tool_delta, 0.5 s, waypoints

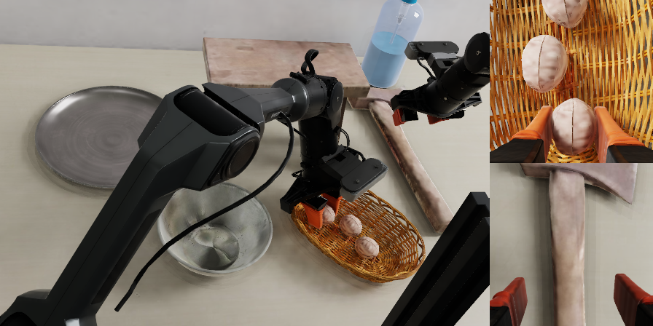R 403 611 759, -10 91 41, 98 0 22, 67. L 227 678 564, 26 95 -18, -73 7 -68, 31. Camera 704, 10 71 70, 99 -14 0

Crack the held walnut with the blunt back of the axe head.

R500500500500500500499 L525506434518497493494
